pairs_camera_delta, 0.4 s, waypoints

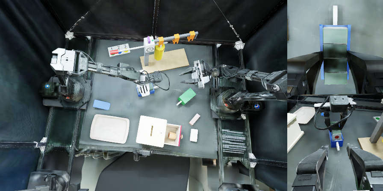R 209 -95 943, -97 17 20, -12 -97 23, 33. L 12 -47 1040, 24 20 95, 25 93 -26, 35. Camera 1054, 0 -27 -96

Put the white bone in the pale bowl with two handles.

R: position x=+1 y=+3 z=+6 rotation rx=-2.0 ry=+0.7 rz=+0.4 grip=+1 | L: position x=+0 y=+0 z=+0 rotation rx=+0.0 ry=+0.4 rz=-0.1 grip=+15
